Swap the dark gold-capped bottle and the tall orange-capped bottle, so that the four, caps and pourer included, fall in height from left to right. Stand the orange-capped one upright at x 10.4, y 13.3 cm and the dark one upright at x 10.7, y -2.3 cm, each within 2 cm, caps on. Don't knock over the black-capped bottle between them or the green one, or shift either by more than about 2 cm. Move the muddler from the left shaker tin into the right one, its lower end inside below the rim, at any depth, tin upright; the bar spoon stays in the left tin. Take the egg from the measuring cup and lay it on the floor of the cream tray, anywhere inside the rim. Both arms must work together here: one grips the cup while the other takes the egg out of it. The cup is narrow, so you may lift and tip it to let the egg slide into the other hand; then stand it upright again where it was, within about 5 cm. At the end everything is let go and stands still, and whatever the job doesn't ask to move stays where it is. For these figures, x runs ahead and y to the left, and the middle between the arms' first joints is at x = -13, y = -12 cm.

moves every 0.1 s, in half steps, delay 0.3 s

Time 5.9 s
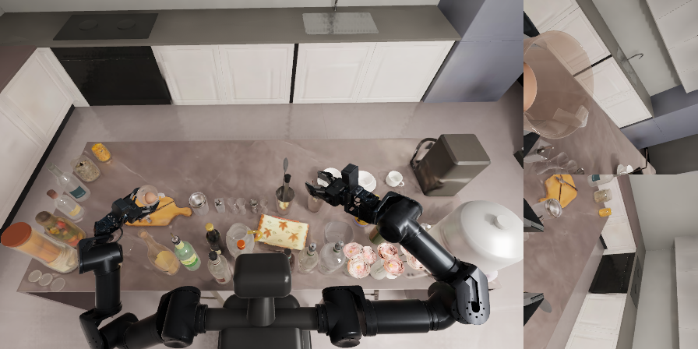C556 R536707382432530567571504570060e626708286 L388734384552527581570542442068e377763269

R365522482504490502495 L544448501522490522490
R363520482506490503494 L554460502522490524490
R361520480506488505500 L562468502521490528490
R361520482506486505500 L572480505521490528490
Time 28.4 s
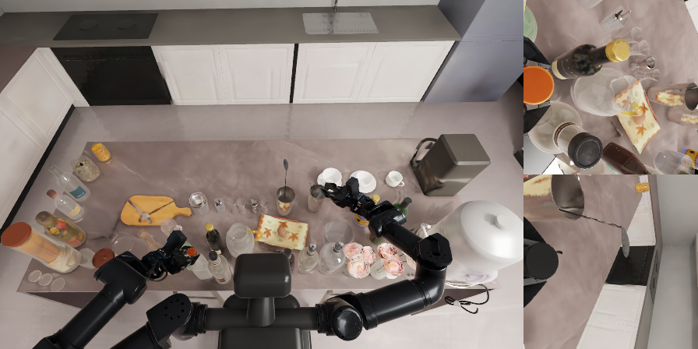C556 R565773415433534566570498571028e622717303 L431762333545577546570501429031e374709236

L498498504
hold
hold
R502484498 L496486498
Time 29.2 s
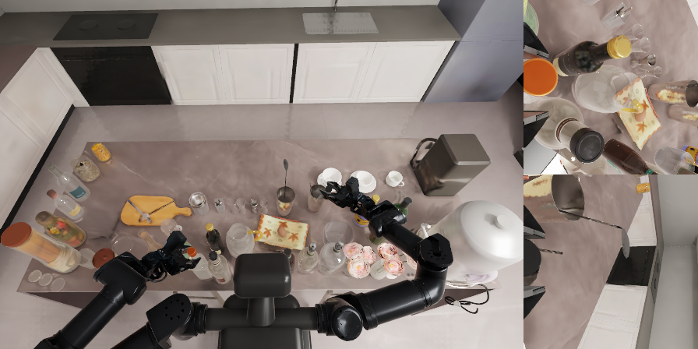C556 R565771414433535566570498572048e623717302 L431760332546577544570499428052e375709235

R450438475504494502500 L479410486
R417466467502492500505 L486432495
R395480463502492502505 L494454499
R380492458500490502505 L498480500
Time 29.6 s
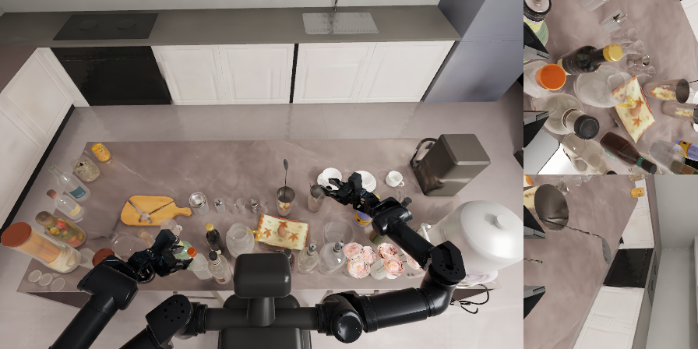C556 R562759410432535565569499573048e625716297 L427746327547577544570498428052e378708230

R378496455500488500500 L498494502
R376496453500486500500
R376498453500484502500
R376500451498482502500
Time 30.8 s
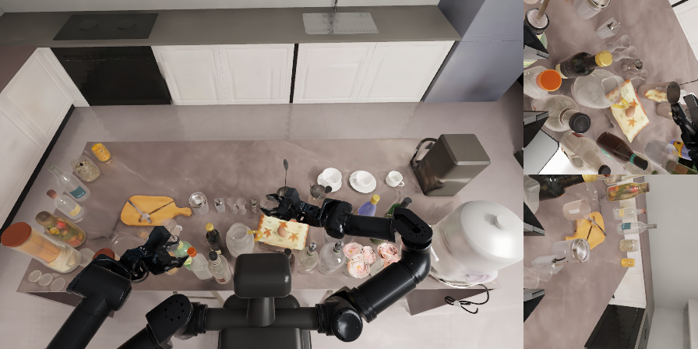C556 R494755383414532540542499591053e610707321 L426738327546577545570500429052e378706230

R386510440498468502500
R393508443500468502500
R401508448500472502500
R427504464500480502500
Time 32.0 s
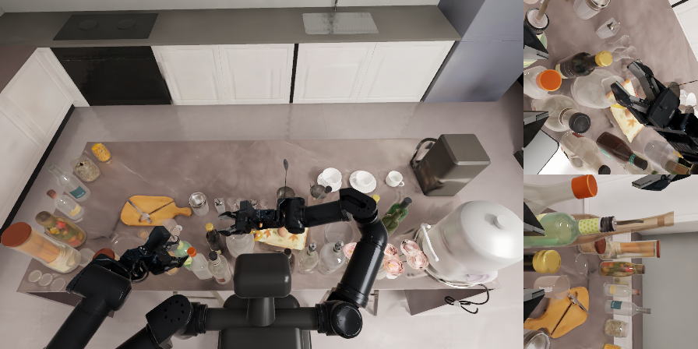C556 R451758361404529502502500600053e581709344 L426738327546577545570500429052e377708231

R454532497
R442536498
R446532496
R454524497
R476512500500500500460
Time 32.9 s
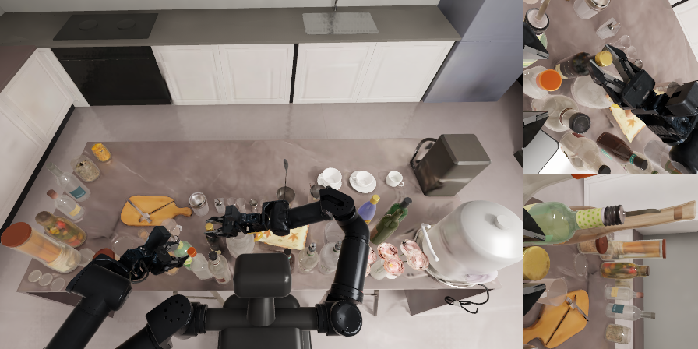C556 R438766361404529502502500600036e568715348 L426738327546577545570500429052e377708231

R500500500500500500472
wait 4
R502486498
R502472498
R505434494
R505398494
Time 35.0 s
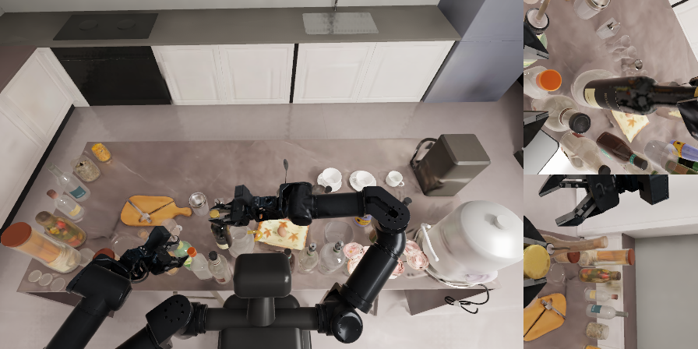C556 R454717350405530502502501600030e589689333 L426738327546577545570500429052e377708231

R515494489
R506492499
R502490504
R500490504
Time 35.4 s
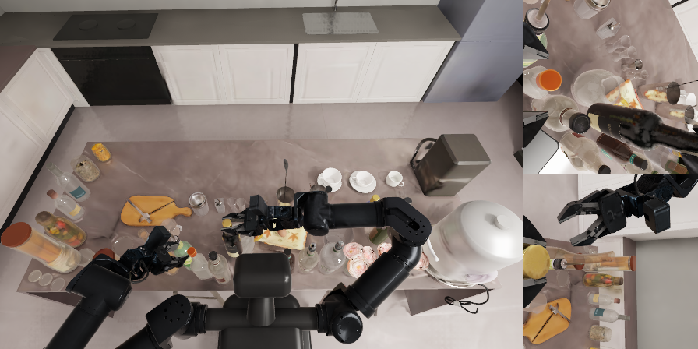C556 R464718342405531501502501600030e599690326 L426738327546577545570500429052e377708231

R500492502
R500492502
R500492502
R500494502
R500496502
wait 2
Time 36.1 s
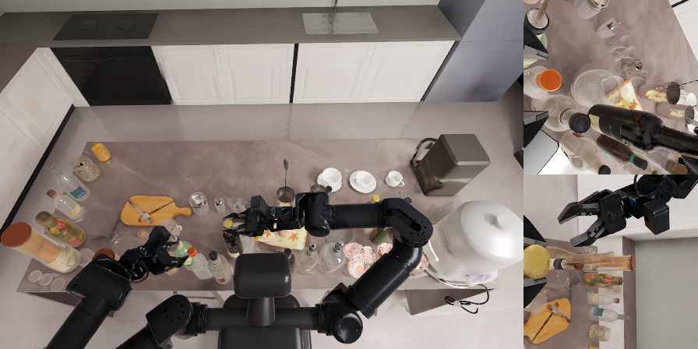C556 R464717342405530502502501600030e600691326 L426738327546577545570500429052e377708231

hold
R500512496
R503526494
R505562486
R508586481
R509610473
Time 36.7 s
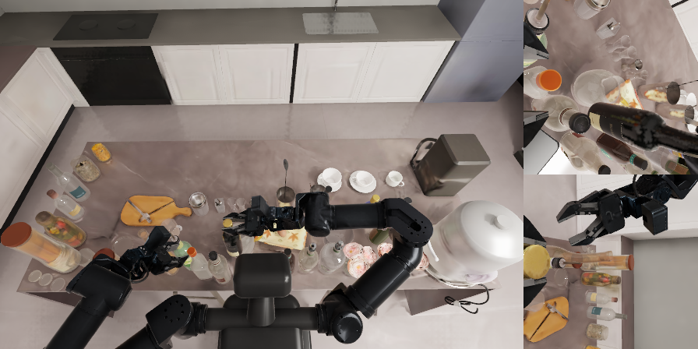C556 R464718342404529502502500600030e600692326 L426738327546577545570500429052e377708231

R509622469
R511626467494498499490
R512626465494498499490
R509608469492500499490
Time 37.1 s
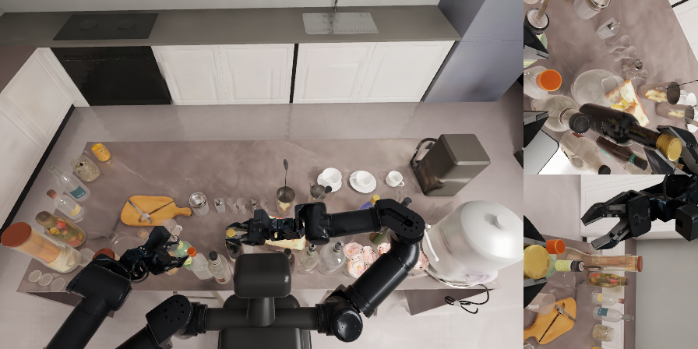C556 R465734340404529503502498600030e601700328 L426738327546577545570500429052e377708231

R507592471492500497490
R502568476
R502554482
R499538486
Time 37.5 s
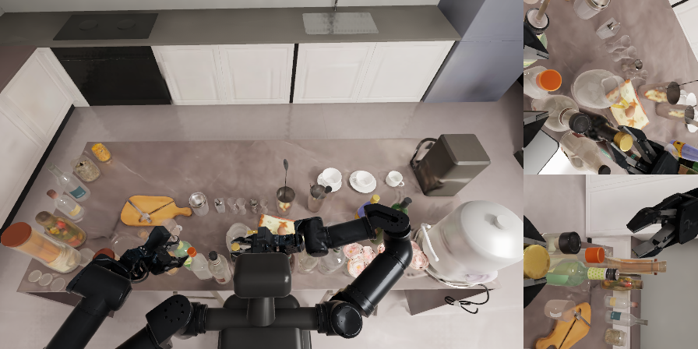C556 R468756335404529503502498600030e602712331 L426738327546577545570500429052e377708231

R499530488
R499516490
R499508492
R499502492
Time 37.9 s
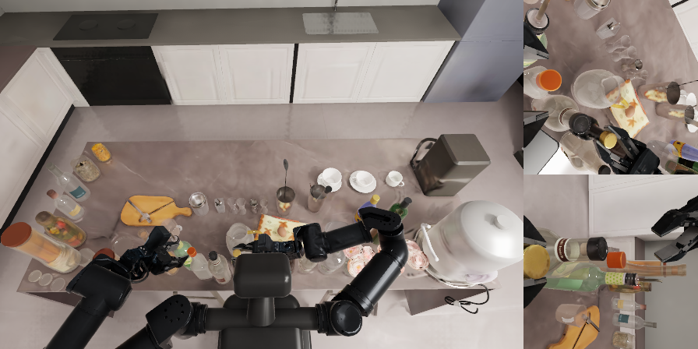C556 R468765333404530503502499600030e601718332 L426738327546577545570500429052e377708231

R499502492
R499502492
R499502492
R501502492
R501502494
hold
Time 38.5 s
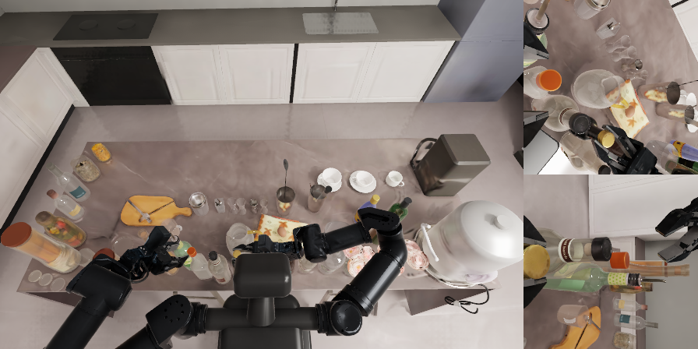C556 R468766333404530502502500600030e601719333 L426738327546577545570500429052e377708231

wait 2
R500502500500500500524
R500502500500500500524
R500502500500500500520
R500504500500500500506
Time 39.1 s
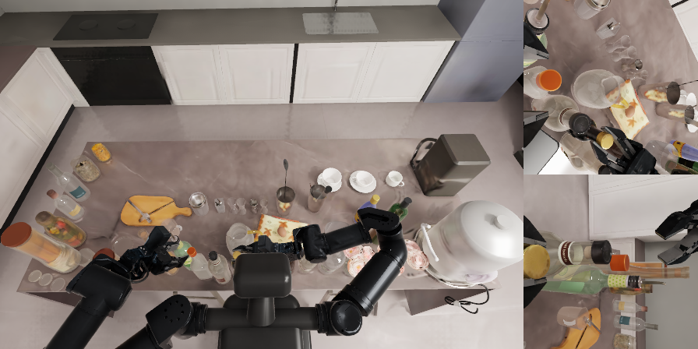C556 R468766332404529502502500600031e601719333 L426738327546577545570500429052e377708231

R500502502
R502502502
hold
R510492501
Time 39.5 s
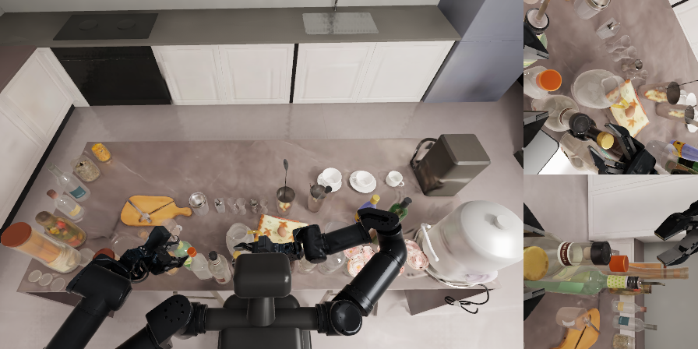C556 R468766332404529502502500600052e601719332 L426738327546577545570500429052e377708231

R518482502
R534462499
R550448501
R558438504
R558436506
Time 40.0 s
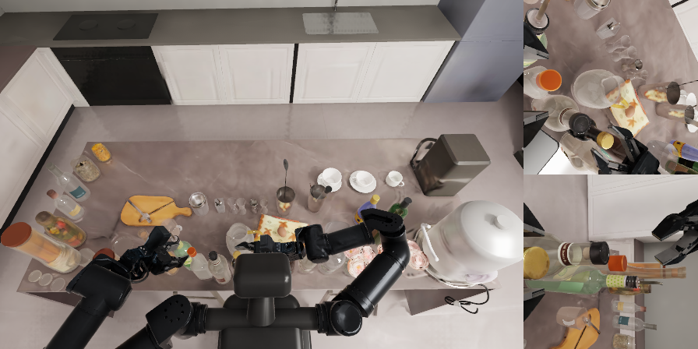C556 R470764332404529501501501600052e604718330 L426738327546577545570500429052e377708231

R542450504
R528464505
R514482501
R504492502
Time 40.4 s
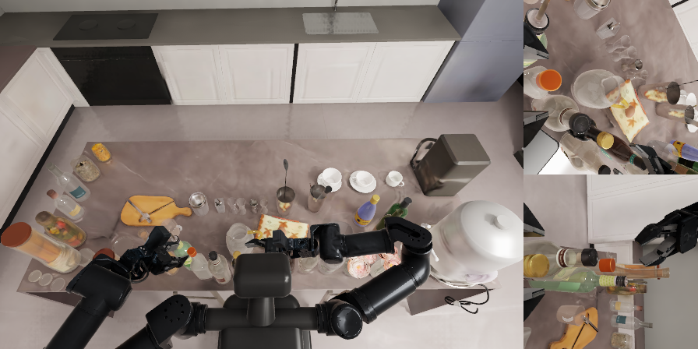C556 R481753332404529501501501600052e614713318 L426738327546577545570500429052e377708231

hold
hold
hold
hold
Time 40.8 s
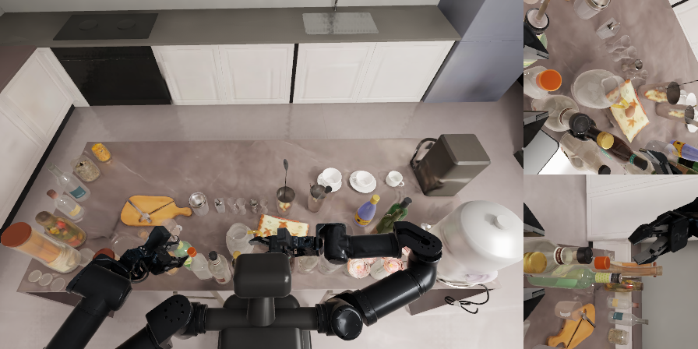C556 R483750332404529502502500600052e617712313 L426738327546577545570500429052e377708231

hold
hold
hold
hold
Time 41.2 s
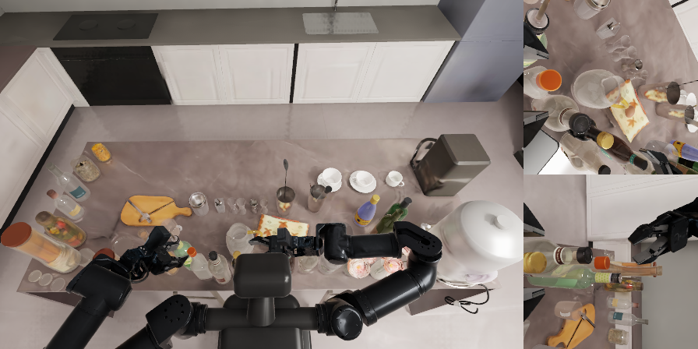C556 R483750332404529502502500600052e617712313 L426738327546577545570500429052e377708231

hold
hold
hold
hold
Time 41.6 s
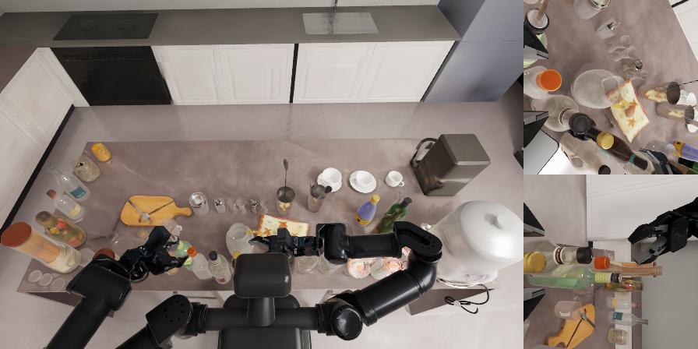C556 R483750332404529502502500600052e617712313 L426738327546577545570500429052e377708231

hold
hold
hold
hold
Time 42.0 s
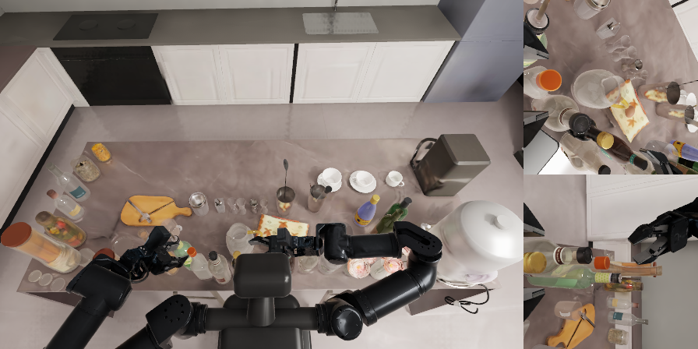C556 R483750332404529502502500600052e617712313 L426738327546577545570500429052e377708231

done
